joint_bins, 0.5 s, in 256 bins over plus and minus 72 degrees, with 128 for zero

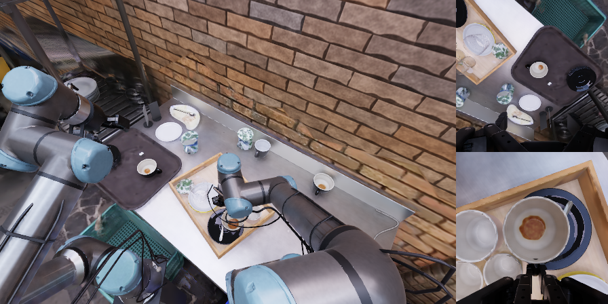R joints 104 -100 141 -131 -90 -4, 281 -55 70, 0 0 -100, -30 95 0, 13. L joints 73 -127 112 -103 -83 -15, 370 317 432, 49 -2 -87, 1 100 -2, 88. Camera -129 -56 958, 62 1 -79, 2 -100 1

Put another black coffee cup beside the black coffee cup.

128 117 119 148 128 128 0 128 128 128 128 128 128 255
